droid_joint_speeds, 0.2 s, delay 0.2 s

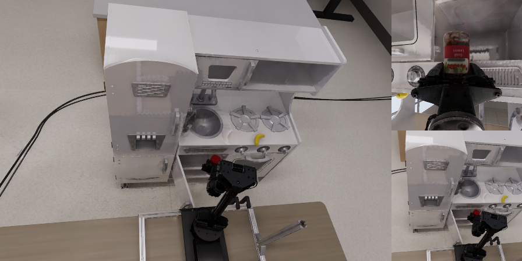R joints -17 6 77 0 -58 0, 236 -73 -56, 86 -27 -43, 29 96 0, 42. Camera -197 253 876, 52 -24 -82, -14 -97 20

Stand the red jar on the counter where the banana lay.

[-0.08, -1.06, -0.61, 0.31, 1.51, -0.30, 0.43]
